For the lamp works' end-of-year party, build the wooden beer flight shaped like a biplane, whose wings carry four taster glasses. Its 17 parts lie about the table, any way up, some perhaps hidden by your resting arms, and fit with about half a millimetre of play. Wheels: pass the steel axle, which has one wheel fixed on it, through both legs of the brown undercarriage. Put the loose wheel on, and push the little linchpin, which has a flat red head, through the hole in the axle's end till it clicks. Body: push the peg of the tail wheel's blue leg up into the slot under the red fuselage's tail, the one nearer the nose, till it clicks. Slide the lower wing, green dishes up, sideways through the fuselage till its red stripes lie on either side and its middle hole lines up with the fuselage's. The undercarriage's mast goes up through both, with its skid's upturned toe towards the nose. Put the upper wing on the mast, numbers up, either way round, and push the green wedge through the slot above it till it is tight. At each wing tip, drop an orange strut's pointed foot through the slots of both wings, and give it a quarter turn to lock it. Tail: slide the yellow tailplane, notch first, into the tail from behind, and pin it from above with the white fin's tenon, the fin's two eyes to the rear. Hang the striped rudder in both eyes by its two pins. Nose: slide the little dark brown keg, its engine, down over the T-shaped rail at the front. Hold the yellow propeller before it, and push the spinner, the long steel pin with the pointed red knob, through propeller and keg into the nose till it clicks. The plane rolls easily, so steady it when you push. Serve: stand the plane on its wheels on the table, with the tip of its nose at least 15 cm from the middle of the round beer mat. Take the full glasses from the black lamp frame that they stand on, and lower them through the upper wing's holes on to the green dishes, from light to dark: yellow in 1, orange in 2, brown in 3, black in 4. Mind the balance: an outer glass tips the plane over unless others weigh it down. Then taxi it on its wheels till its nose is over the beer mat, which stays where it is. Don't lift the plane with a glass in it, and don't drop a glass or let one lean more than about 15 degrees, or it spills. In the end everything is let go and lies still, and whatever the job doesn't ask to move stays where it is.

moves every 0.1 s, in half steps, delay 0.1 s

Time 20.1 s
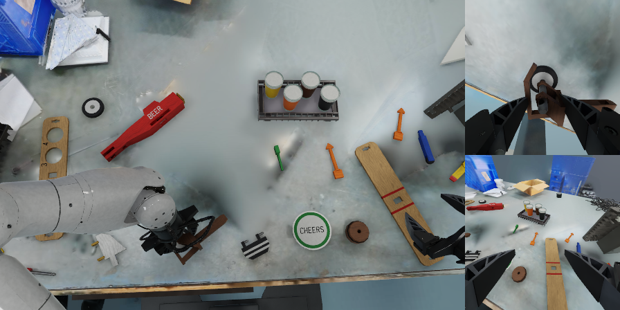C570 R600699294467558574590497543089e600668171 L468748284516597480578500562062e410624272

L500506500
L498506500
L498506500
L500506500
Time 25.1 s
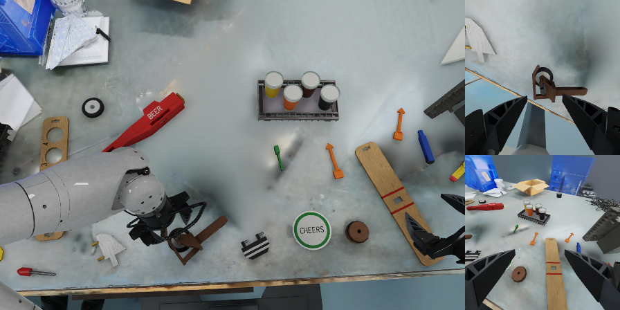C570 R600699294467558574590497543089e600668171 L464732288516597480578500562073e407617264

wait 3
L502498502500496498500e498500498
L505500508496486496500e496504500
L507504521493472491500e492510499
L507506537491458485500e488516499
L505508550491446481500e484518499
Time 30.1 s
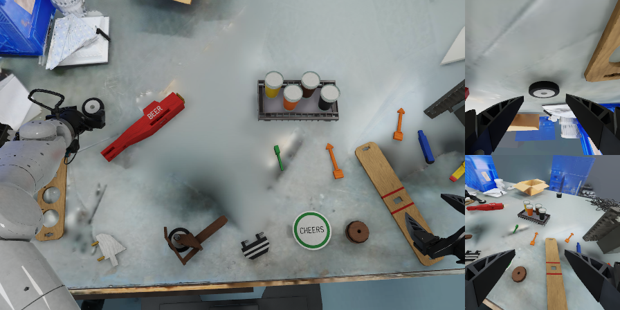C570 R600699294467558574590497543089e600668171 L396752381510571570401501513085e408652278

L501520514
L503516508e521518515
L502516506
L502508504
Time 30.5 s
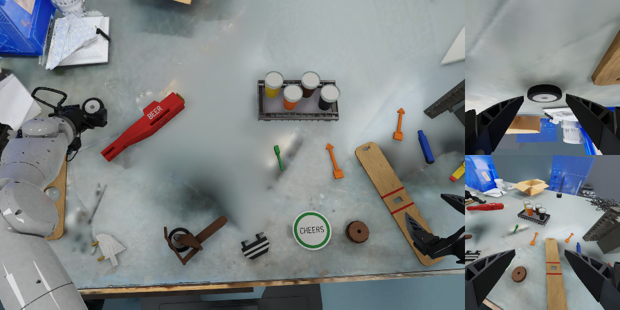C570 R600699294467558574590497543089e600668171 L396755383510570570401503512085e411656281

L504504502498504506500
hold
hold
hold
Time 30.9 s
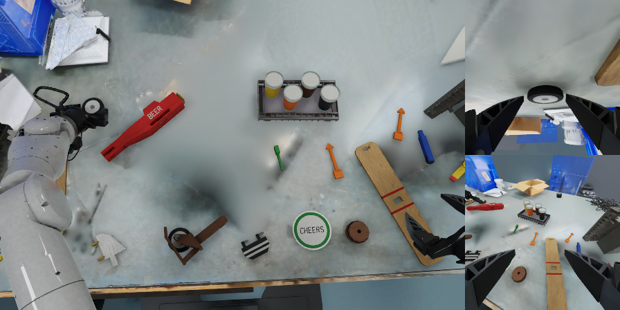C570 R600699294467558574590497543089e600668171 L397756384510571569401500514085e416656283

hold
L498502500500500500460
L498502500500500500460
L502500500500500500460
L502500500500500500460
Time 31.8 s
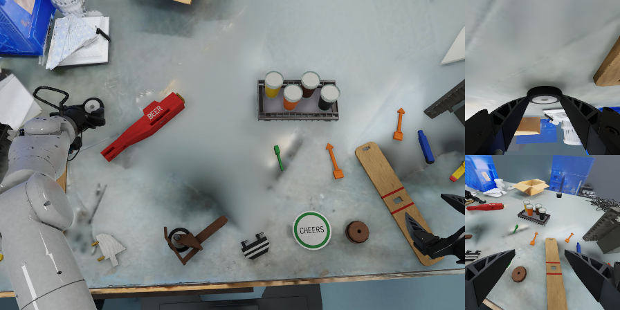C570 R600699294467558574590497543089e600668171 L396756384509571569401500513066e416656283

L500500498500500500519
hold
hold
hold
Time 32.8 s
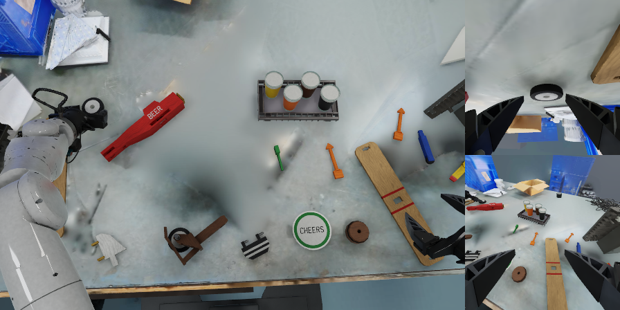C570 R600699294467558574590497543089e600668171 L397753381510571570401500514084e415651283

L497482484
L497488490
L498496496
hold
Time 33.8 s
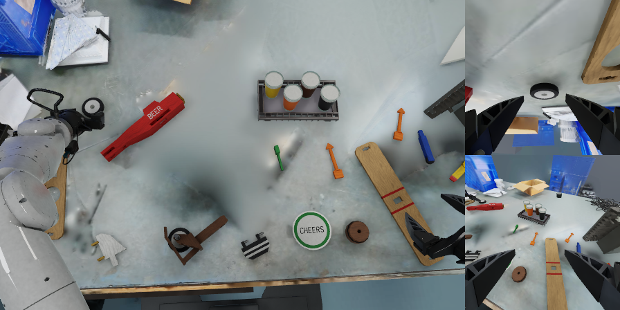C570 R600699294467558574590497543089e600668171 L396750379506576565400503506084e413646281

L505472510487480491500e492486493
L505476508492488493500e494490496
L502488504496496496500e496496498
L500494502
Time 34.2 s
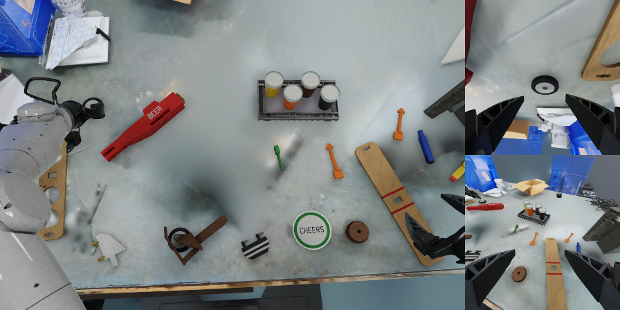C570 R600699294467558574590497543089e600668171 L396746380504580560400507497084e412644280

hold
hold
hold
L502506506496496502500e506508504
L503520514485486507500e515528513
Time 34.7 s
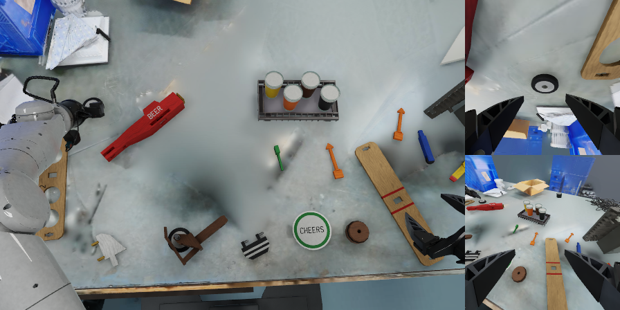C570 R600699294467558574590497543089e600668171 L396747380503581559400507495084e413645281

L509530515479478511500e525544520
L515528509483484509500e521538515
L514516503492494501500e512522507
L506508500
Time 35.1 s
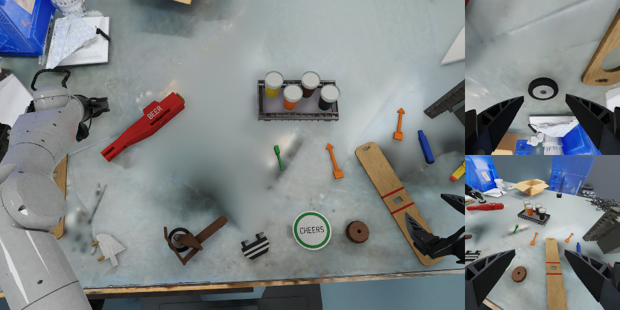C570 R600699294467558574590497543089e600668171 L397751382492587549401500484084e415650283

hold
L504502500
L504500500
L504500500
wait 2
L502510504
L501520508500498500500
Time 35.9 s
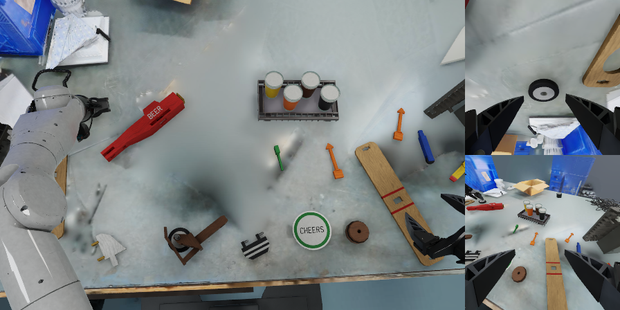C570 R600699294467558574590497543089e600668171 L397751382492587549401500484084e416652283

L500520504
L500518504
L497516508
L500518504
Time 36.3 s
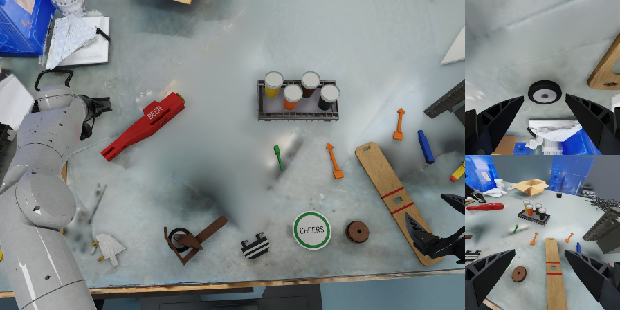C570 R600699294467558574590497543089e600668171 L397755383493587549402503481084e419655285

L496508502499504508500
L496502502e518502507
Le512500505
hold
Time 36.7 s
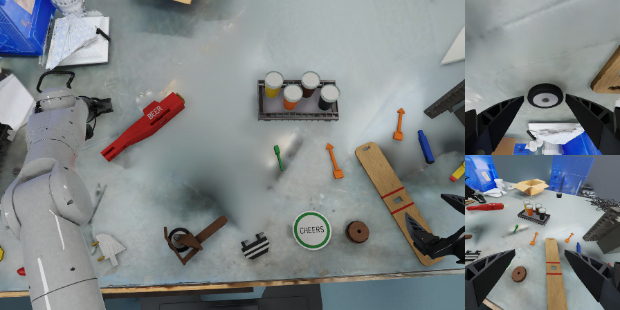C570 R600699294467558574590497543089e600668171 L397756384491587549401500483084e424656287

hold
hold
L500502502500500500460
L500502500500500500460
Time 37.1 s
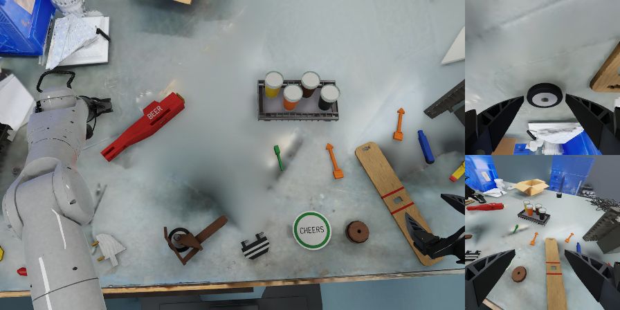C570 R600699294467558574590497543089e600668171 L396756384491587549401500483071e425656287

L500502500500500500460
L500500500500500500460
L500502498500500500460
L500502498500500500460
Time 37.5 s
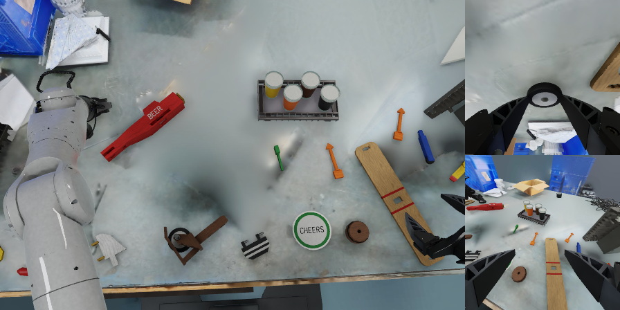C570 R600699294467558574590497543089e600668171 L396756384491586550401500483064e425656287

L500502498500500500524
L500500498498500500524
L500500498498500500519
hold
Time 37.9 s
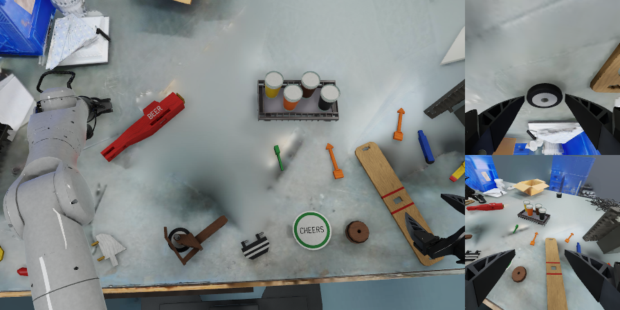C570 R600699294467558574590497543089e600668171 L397756384491587549401500483085e425656287

hold
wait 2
L500494494
L501484490
L499474490500498500500
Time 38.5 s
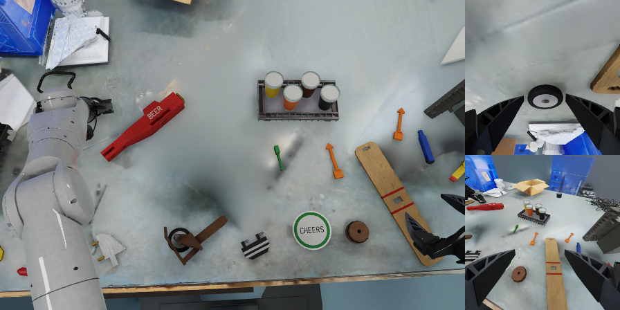C570 R600699294467558574590497543089e600668171 L397755383492587548401500483085e425654287

L497470490
L496480496
L496490502
L494498500
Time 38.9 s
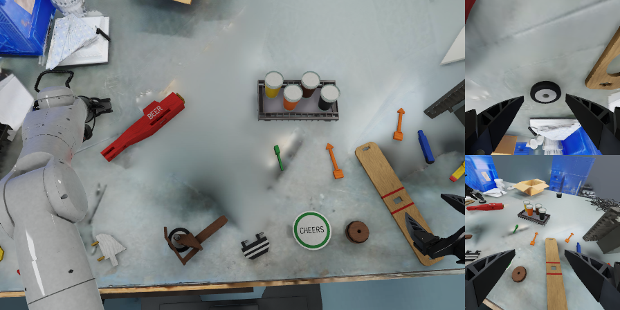C570 R600699294467558574590497543089e600668171 L398752381491587548402500483085e425649287

L494498500
L496498500
L496498500
L496498500
L496498500
L496498500
L496498502
L496498502
hold
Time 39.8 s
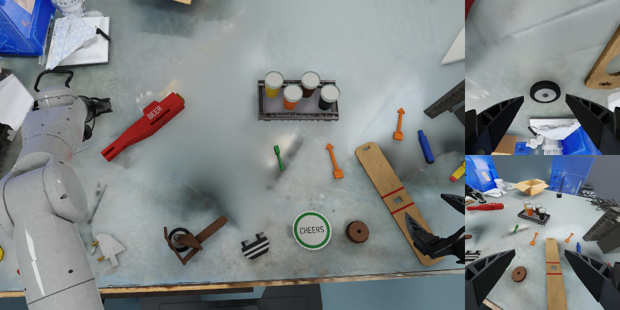C570 R600699294467558574590497543089e600668171 L397751382491587549402500482085e424649287

hold
hold
L496510504498498498500
L495518510498496498500
L500516506
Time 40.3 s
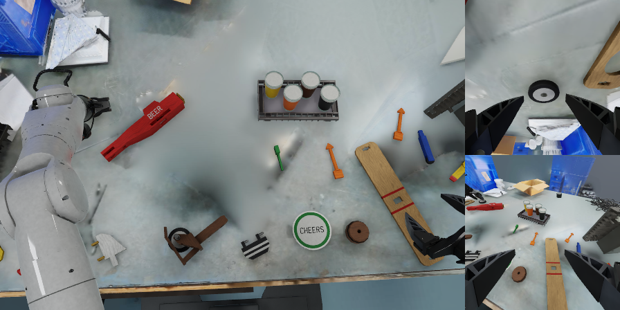C570 R600699294467558574590497543089e600668171 L396753383491587548402500481085e424651287

L502516504
L503514510
L506512506
L506508500
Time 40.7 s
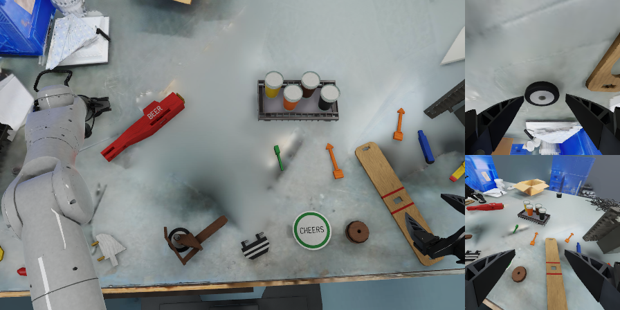C570 R600699294467558574590497543089e600668171 L396755383491587548402500480085e425655287

L504502502
L504500502
L506500502
L506500502
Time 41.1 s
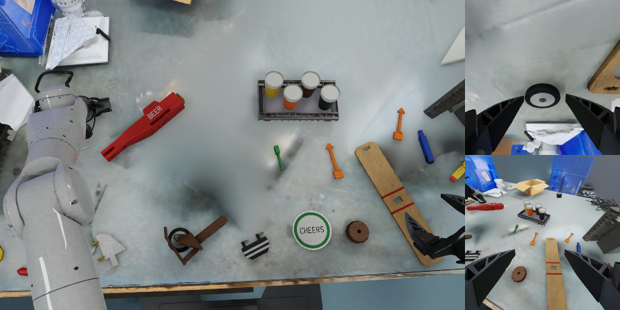C570 R600699294467558574590497543089e600668171 L396756383491587548402500480085e425656287

L504500502
L504500502
L504500502
L504500502
L504500502
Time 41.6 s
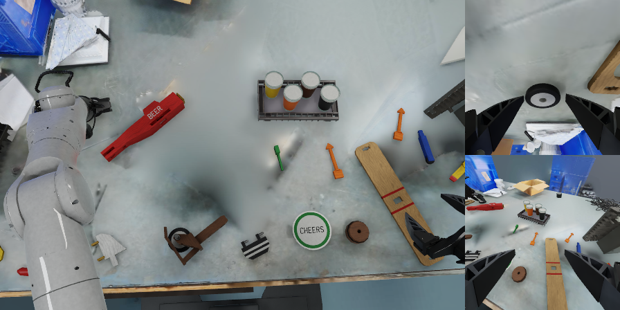C570 R600699294467558574590497543089e600668171 L396756383491587548402500480085e425656287

L504500502
L504500502
L504500502
L504500502
L502502504500500500460
L502500502500500500460
L500500502500500500460
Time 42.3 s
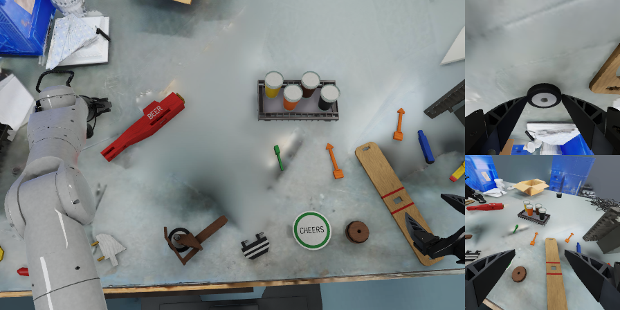C570 R600699294467558574590497543089e600668171 L397756384491587548402501481063e425656288

L500500502500500502460
L498500500500500502460
L500500500500500500460
hold
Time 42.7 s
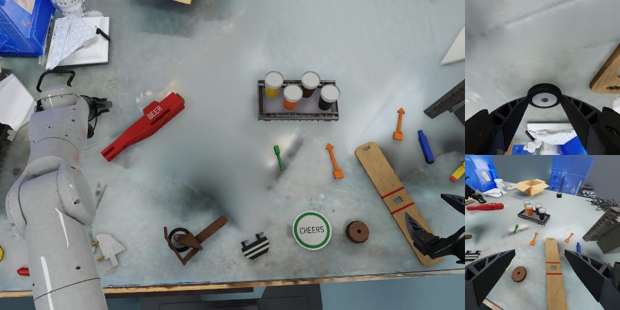C570 R600699294467558574590497543089e600668171 L397756384490587548402500481063e426656288

L498500500500500500524
L498500500500498500524
L498500500500498500520
hold
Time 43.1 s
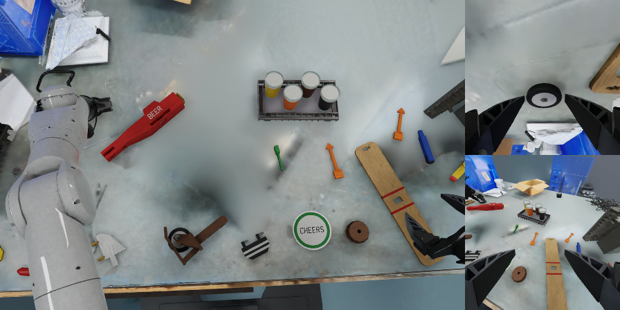C570 R600699294467558574590497543089e600668171 L396756384490587548402500480084e426656288

hold
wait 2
L500492496
L501484492
L498476494502500500500
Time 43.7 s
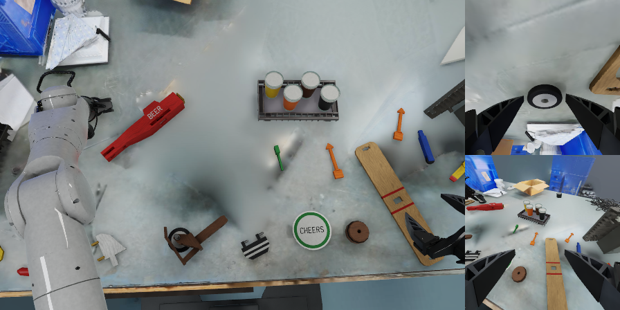C570 R600699294467558574590497543089e600668171 L397755383491587548402500480085e426654288

L495474492
L494482494
L496490500
L496496502
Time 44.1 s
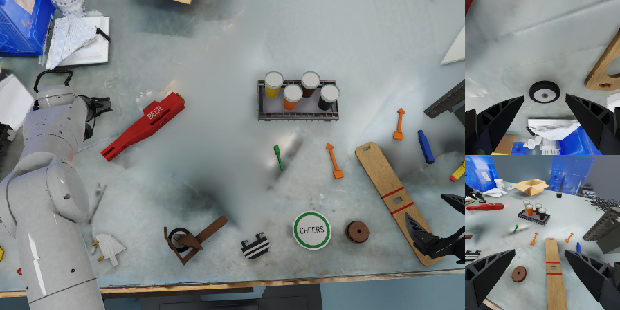C570 R600699294467558574590497543089e600668171 L397752382491587548402501480085e425649287

L496498500
hold
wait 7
L500502502502498500500e498502500
L502504506502490500500e494504498
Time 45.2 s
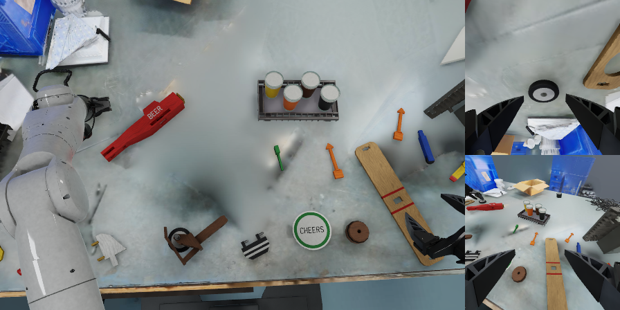C570 R600699294467558574590497543089e600668171 L396751382490587549402500479085e425649287

L506504506502480500500e492508497
L510504505500474498500e490510497
L512504501498472496500e490512497
L510502497498476496500e492510497
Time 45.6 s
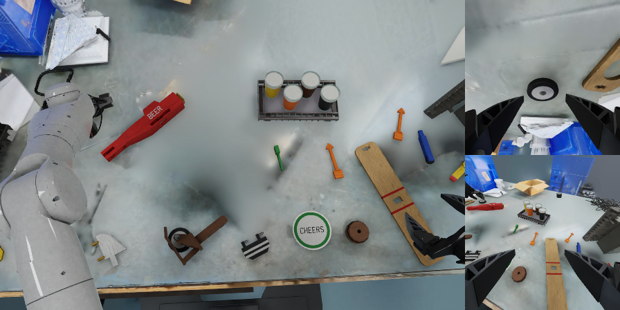C570 R600699294467558574590497543089e600668171 L396751383480586546407499462085e423650287

L508502497498484496500e494506498
L504502498500492498500e496504500
L504504498
L502504498
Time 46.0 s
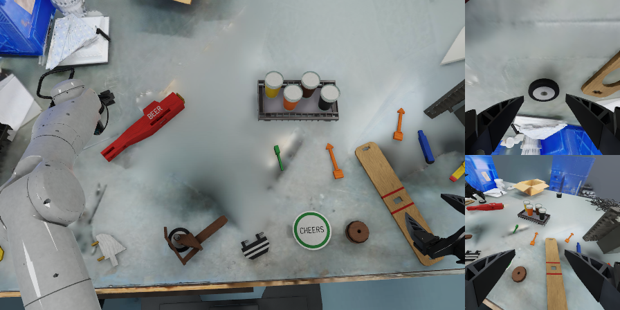C570 R600699294467558574590497543089e600668171 L397752382478587544410500456085e422651286

hold
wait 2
L500510506500496498500
L497518510500494498500
L502518504
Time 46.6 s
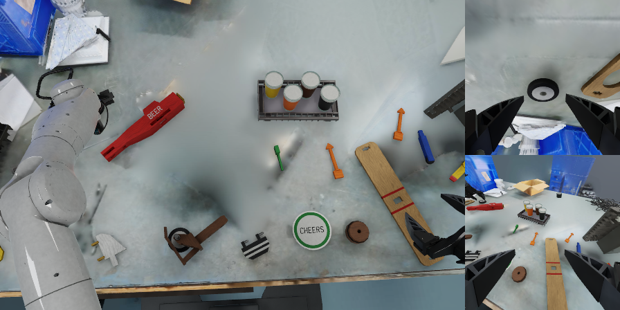C570 R600699294467558574590497543089e600668171 L396753383477587544411501453085e423653287

L504518502
L502514504
L500508502e539504513
Le524502508
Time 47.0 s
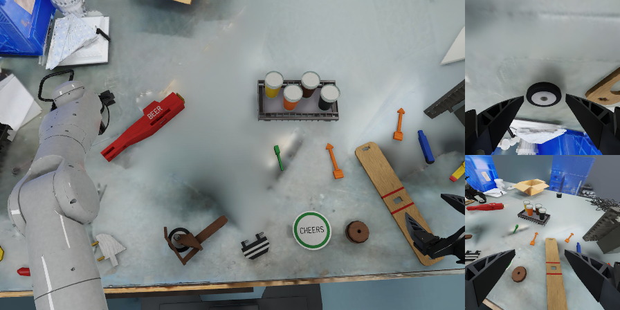C570 R600699294467558574590497543089e600668171 L396755384478587544412502453085e427656288

hold
L504502502
L506502502
L504502502
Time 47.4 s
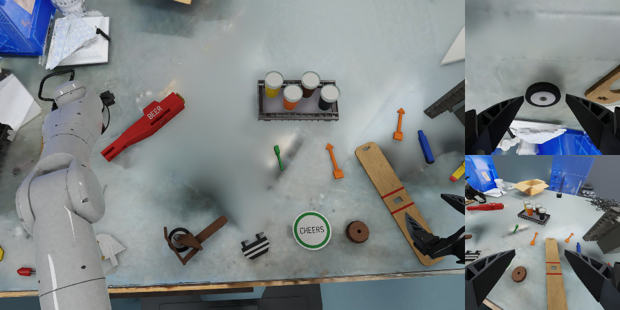C570 R600699294467558574590497543089e600668171 L396755384478587544412501453085e430656289

hold
hold
L500502502500500500460
L500500500500500500460
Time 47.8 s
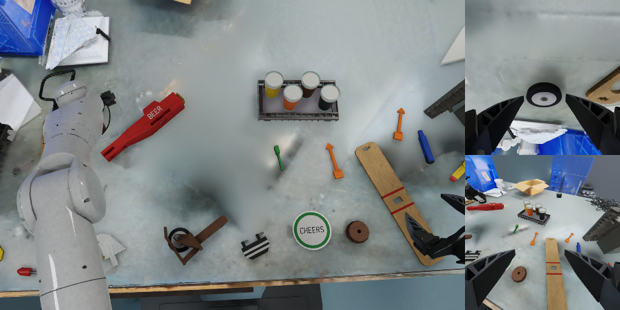C570 R600699294467558574590497543089e600668171 L397755384478587544411501453072e430656289

L500500500500500502460
L500502498500500502460
L500500500500500500460
L500500500500500500460
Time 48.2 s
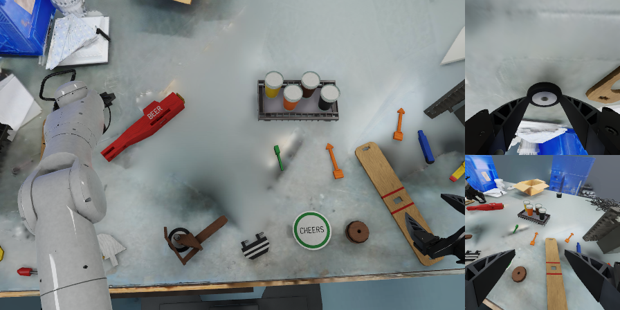C570 R600699294467558574590497543089e600668171 L397755384477587545411500454062e430656289

hold
L500500500500500500525
L500500500500500500525
L500502498500500500521
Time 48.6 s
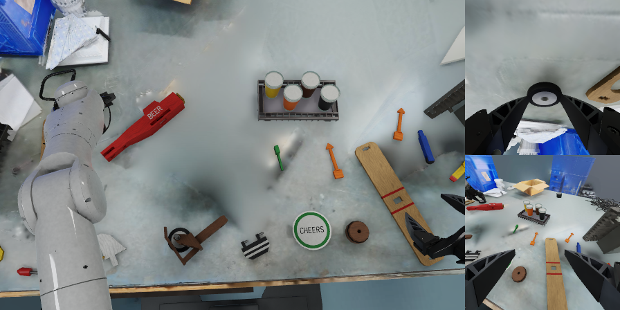C570 R600699294467558574590497543089e600668171 L397755384477587544411500454082e430656289

L500502498
L498500500
hold
hold
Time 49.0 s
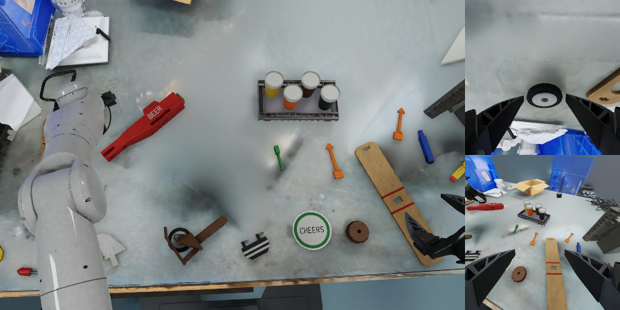C570 R600699294467558574590497543089e600668171 L397755384477587545411501454085e430655289

L500492496
L503486492498498500500
L502478494
L502476494
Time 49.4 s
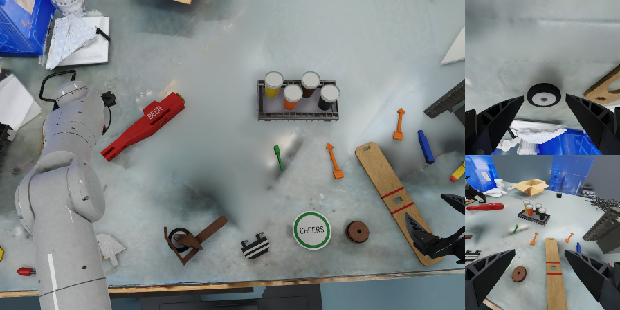C570 R600699294467558574590497543089e600668171 L397754383477587543412500453085e430653289

L500484498
L498492502
hold
hold
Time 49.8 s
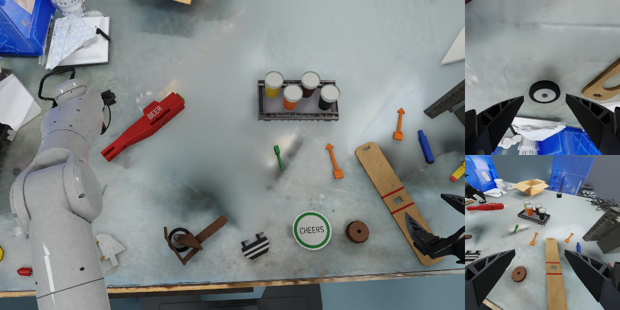C570 R600699294467558574590497543089e600668171 L398752382477587544412500453085e429650289

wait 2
L498500498e494500498
L500504496498498500500e484502495
L504504494e474504492
L506500498500496496500e471504490
L502494502502494496500e471506490
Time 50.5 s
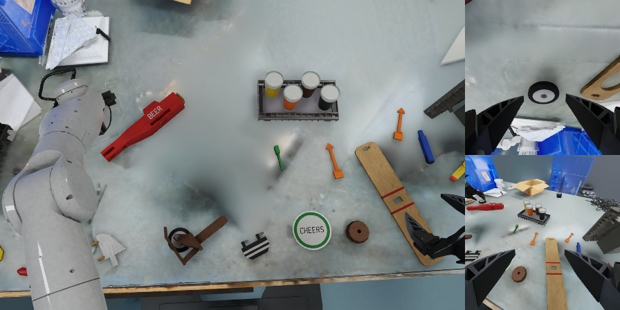C570 R600699294467558574590497543089e600668171 L398752382476587542412499452085e426651288

L500494504e478504492
Le490502497
hold
hold
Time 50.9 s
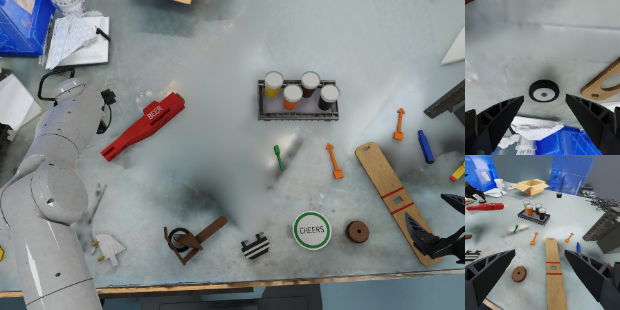C570 R600699294467558574590497543089e600668171 L398751382476587543413500451085e424652287

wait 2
L498508506500496500500
L495518510
L504518504
L504516502
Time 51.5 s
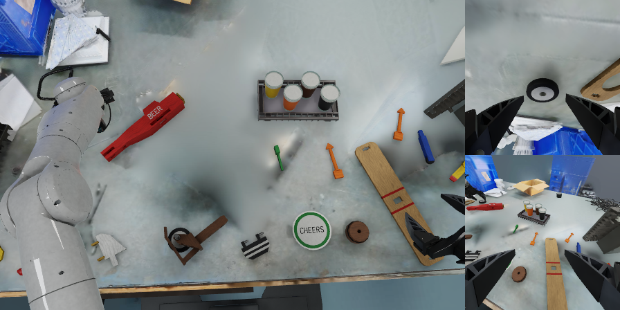C570 R600699294467558574590497543089e600668171 L396754383475587542414500449085e425655288

L504512506502500500500
L500508504
Le526500508
Le518500505
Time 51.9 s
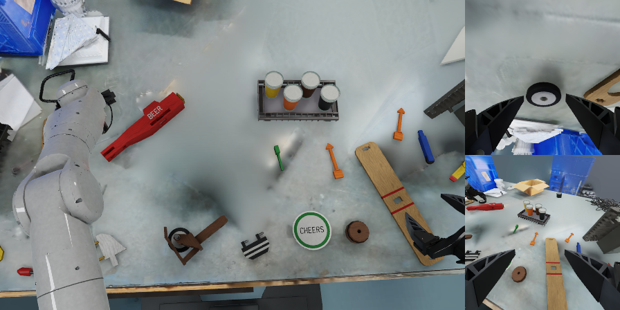C570 R600699294467558574590497543089e600668171 L396755384475587543415502448085e429656289

hold
hold
L504500500
hold
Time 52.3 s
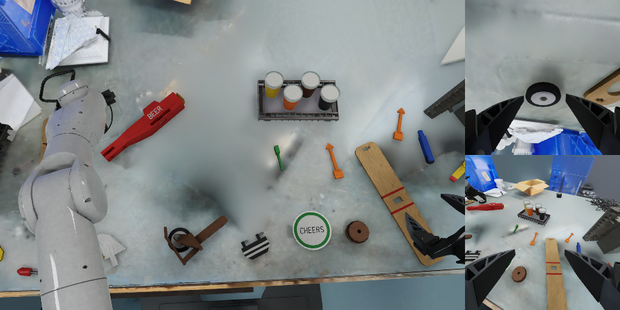C570 R600699294467558574590497543089e600668171 L396755384475587543414501449085e430656289

hold
hold
L502502502500500500460
L502500500500500500460
L500500500500500500460
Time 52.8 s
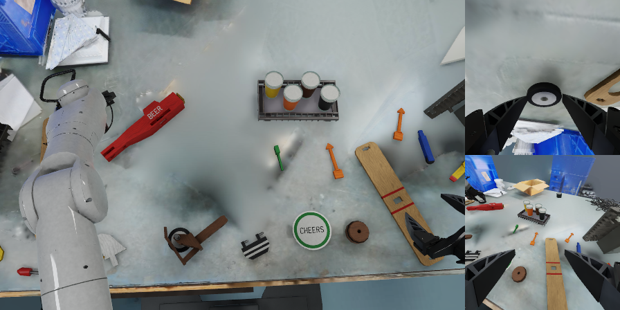C570 R600699294467558574590497543089e600668171 L397755384475587543414501449062e431656289

L498500500500500500460
L498500500500500500460
L500500500500500500460
L500500500500500500526
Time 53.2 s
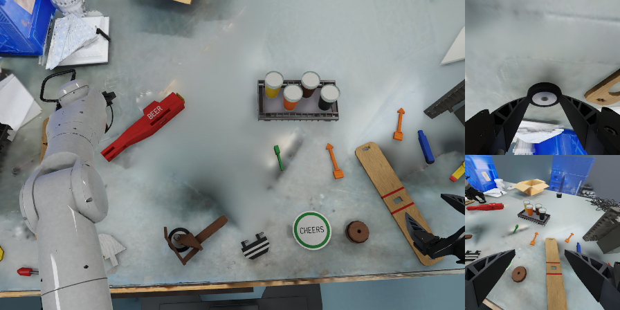C570 R600699294467558574590497543089e600668171 L397755384475587543414501449061e431656289

L500500500500500500526
L500500500500500500521
L500500500500500500505
hold
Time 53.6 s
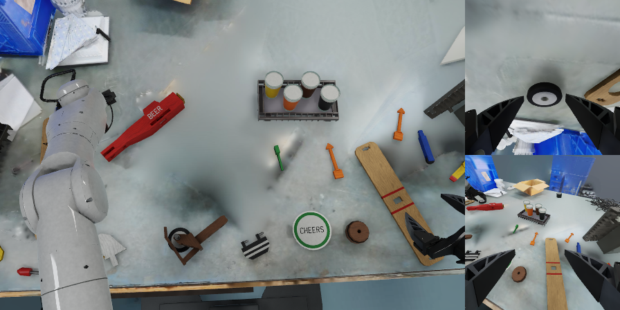C570 R600699294467558574590497543089e600668171 L397755384475587543414501449085e431655289

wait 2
L502492496
L505484492498498500500
L504476494
L504476496
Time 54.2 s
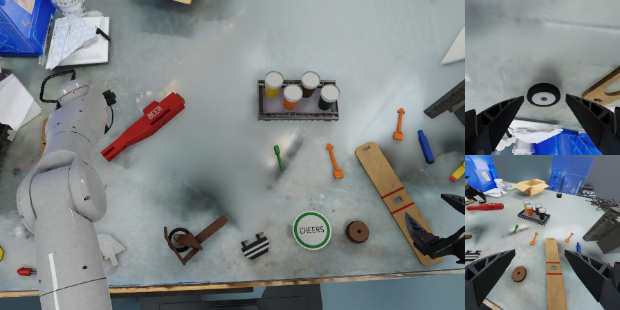C570 R600699294467558574590497543089e600668171 L397753382475587542415501448085e431653289

L502486498
L500492500
hold
hold
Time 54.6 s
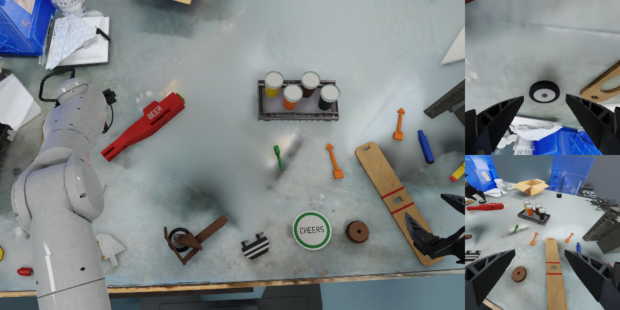C570 R600699294467558574590497543089e600668171 L398752382475587542415501448085e431650289

L498498502
hold
L498498500498502500500e494500498
L496492498498510500500e480496495
L492486497498516498500e463488487
